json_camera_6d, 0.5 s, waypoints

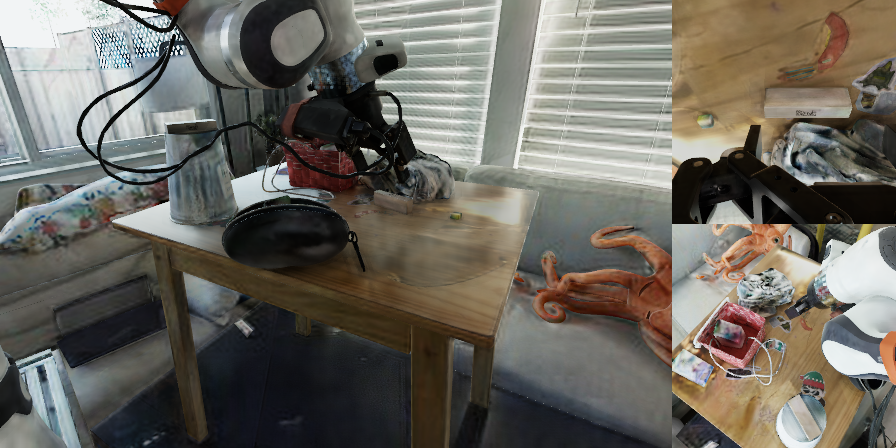R 79 -81 632, 38 69 62, -66 -27 70, 87. Camera 231, -2 -92 -38
{"arm": {"position": [0.079, -0.081, 0.632], "rotation": [-0.646, 0.677, -0.353, -0.662, -0.266, 0.700], "gripper": 0.087}}

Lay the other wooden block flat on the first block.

{"arm": {"position": [0.098, -0.040, 0.658], "rotation": [-0.634, 0.695, -0.338, -0.668, -0.272, 0.693], "gripper": 0.087}}
